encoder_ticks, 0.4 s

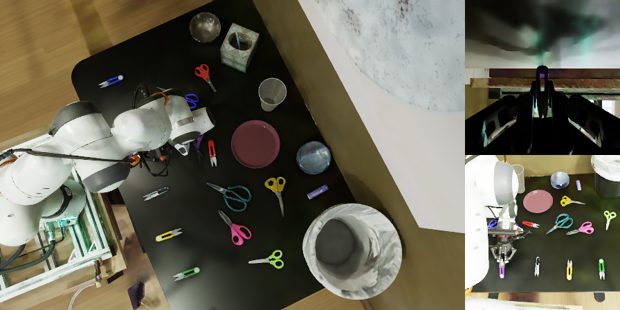R joints -1 51 8 -112 3 97 7, 274 78 42, -92 4 -39, -4 -100 -1, 20. Camera 559 -240 1414, 4 12 -99, 93 -37 -1
2036,2625,2140,771,2078,3146,2123,20

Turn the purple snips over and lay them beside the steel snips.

2053,2638,2137,787,2070,3242,2138,0
